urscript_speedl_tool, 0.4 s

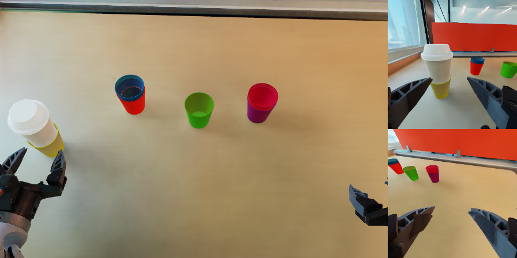R 368 671 237, -18 60 78, 98 1 22, 79. L -342 694 324, 7 20 98, 100 0 -8, 78. Camera 813, 0 87 49, 100 0 0

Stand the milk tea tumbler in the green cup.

speedl(in_tool([0.000, 0.000, 0.000, 0.00, 0.00, 0.00]), a=5) # right
rq_move(0) # right
speedl(in_tool([0.000, -0.037, -0.005, 0.05, -0.02, 0.00]), a=5) # left
rq_move(0) # left
